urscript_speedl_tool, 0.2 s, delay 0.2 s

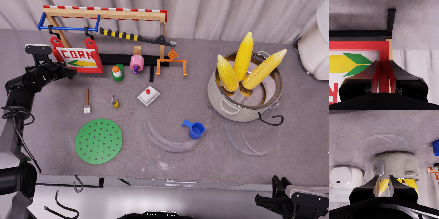R 328 601 51, 12 58 81, -99 0 15, 16. L -368 652 463, 2 64 77, -100 -1 3, 14. Camera 772, 2 91 40, 100 -2 0

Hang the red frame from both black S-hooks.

speedl(in_tool([0.000, 0.000, 0.000, 0.00, 0.00, 0.00]), a=5) # right
rq_move(206) # right
speedl(in_tool([-0.001, -0.002, 0.013, 0.00, 0.00, 0.00]), a=5) # left
rq_move(255) # left
